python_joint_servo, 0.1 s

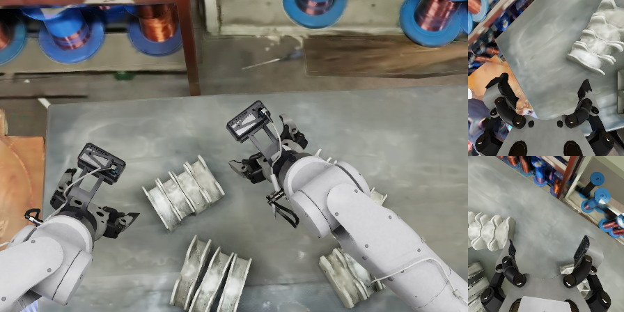R joints -22 -66 29 -90 -37 12 58, 566 12 83, 59 46 -67, 67 -74 8, 121. L joints 131 20 -129 -128 1 32 -40, 439 276 96, 61 -4 -79, -35 -91 -23, 121. Camera 186 26 1081, 33 3 -94, 8 -100 0
right.servo_j([-0.378, -1.156, 0.498, -1.562, -0.651, 0.209, 1.011])
right.gripper.move(0.121)
left.servo_j([2.291, 0.347, -2.245, -2.230, 0.017, 0.554, -0.695])
left.gripper.move(0.121)

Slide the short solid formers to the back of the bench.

right.servo_j([-0.376, -1.196, 0.477, -1.515, -0.662, 0.183, 0.992])
left.servo_j([2.352, 0.424, -2.272, -2.201, -0.025, 0.590, -0.658])
